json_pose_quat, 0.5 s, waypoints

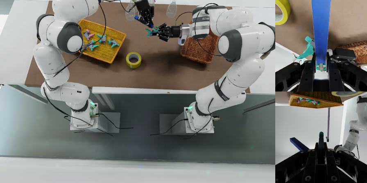R 435 -67 202, -10 99 0, -99 -10 0, 16. L 463 -40 246, -31 -43 -85, 79 -61 2, 20. Camera -278 19 1054, 33 1 -94, 3 -100 0
{"right": {"position": [0.435, -0.067, 0.202], "rotation": [0.475, -0.524, 0.474, 0.524], "gripper": 0.016}, "left": {"position": [0.463, -0.040, 0.246], "rotation": [0.131, 0.864, 0.421, -0.243], "gripper": 0.020}}

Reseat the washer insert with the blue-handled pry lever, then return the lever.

{"right": {"position": [0.436, -0.067, 0.201], "rotation": [0.474, -0.525, 0.475, 0.523], "gripper": 0.001}, "left": {"position": [0.465, -0.040, 0.238], "rotation": [0.173, 0.838, 0.400, -0.329], "gripper": 0.000}}
